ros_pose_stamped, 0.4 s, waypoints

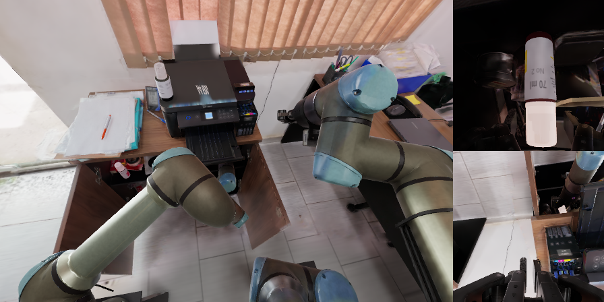R 467 -291 565, 57 -6 -82, 11 99 0, 10. L 683 -142 112, 90 -11 -42, 12 99 0, 59. Camera 89 -4 988, 54 -14 -83, -14 -99 7
right_pose: {position: {x: 0.4666, y: -0.2912, z: 0.5650}, orientation: {x: 0.056, y: 0.953, z: -0.015, w: 0.298}}
right_gripper: {position: 0.0100}
left_pose: {position: {x: 0.6826, y: -0.1416, z: 0.1122}, orientation: {x: 0.049, y: 0.842, z: -0.032, w: 0.537}}
left_gripper: {position: 0.0590}

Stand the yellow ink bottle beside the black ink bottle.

right_pose: {position: {x: 0.4666, y: -0.2912, z: 0.5647}, orientation: {x: 0.056, y: 0.953, z: -0.015, w: 0.298}}
right_gripper: {position: 0.0097}
left_pose: {position: {x: 0.6828, y: -0.1409, z: 0.1112}, orientation: {x: 0.050, y: 0.842, z: -0.031, w: 0.537}}
left_gripper: {position: 0.0174}
